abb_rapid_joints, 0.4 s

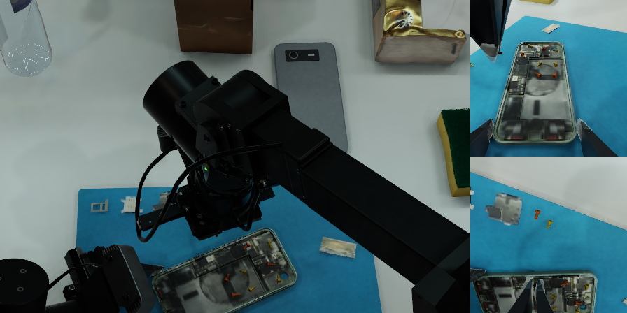R joints 40 132 111 -67 -1 19, 349 1 49, 3 7 -100, 36 -93 -5, 4. L joints -27 108 21 58 35 20, 275 52 12, 38 -83 -41, -91 -41 0, 73. Camera 3 0 860, 47 -2 -88, -1 -100 2
T_ROB_R: MoveAbsJ [39.8,132.0,110.9,-66.6,-0.8,19.2], vmax, fine, tool0;
T_ROB_R: g_MoveTo 3.9;
T_ROB_L: MoveAbsJ [-26.9,107.9,21.1,58.1,34.6,20.0], vmax, fine, tool0;
T_ROB_L: g_MoveTo 73.1;

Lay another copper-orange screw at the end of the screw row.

T_ROB_R: MoveAbsJ [36.3,143.1,127.2,-73.5,0.9,34.3], vmax, fine, tool0;
T_ROB_R: g_MoveTo 0.0;
T_ROB_L: g_MoveTo 60.8;
